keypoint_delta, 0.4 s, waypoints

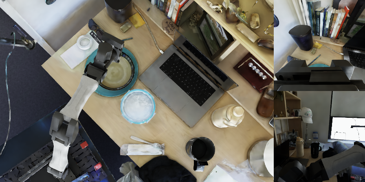R -86 1327 421, 40 54 74, 88 -1 -47, 25. Camera 1454, 0 99 16, 100 0 0

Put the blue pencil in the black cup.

R497515504496505499504505495
